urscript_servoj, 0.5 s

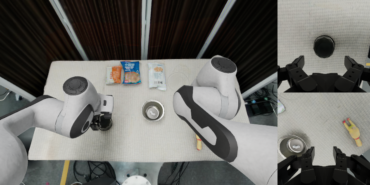R joints -7 -3 15 -138 5 131 -7, 460 -178 185, -8 3 -100, -55 -84 1, 41. L joints -32 -14 29 -156 12 143 27, 391 223 148, -1 0 -100, -100 -10 1, 85. Camera 208 24 882, 41 3 -91, 10 -99 1
servoj([-0.1288, -0.0570, 0.2684, -2.4091, 0.0797, 2.2848, -0.1211]) # right
rq_move(133) # right
servoj([-0.5525, -0.2436, 0.5103, -2.7254, 0.2011, 2.4958, 0.4740]) # left
rq_move(1) # left

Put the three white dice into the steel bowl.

halt
